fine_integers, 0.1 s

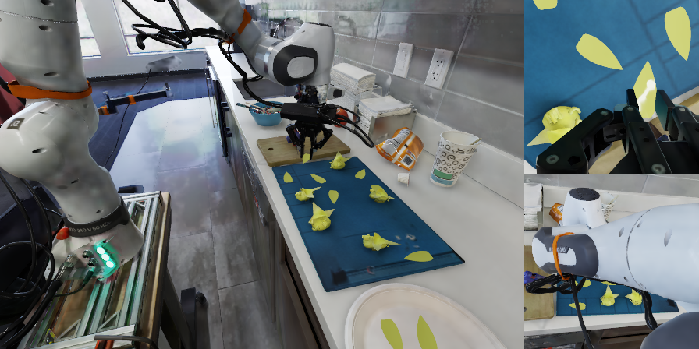R 564 111 64, -1 1 -100, -83 56 1, 24. Camera 289 -535 451, 17 82 -55, 97 -22 -4
56364,11106,6418,14662,-27701,-152,2414

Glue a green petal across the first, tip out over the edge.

55925,12464,4692,17133,-26320,-58,0
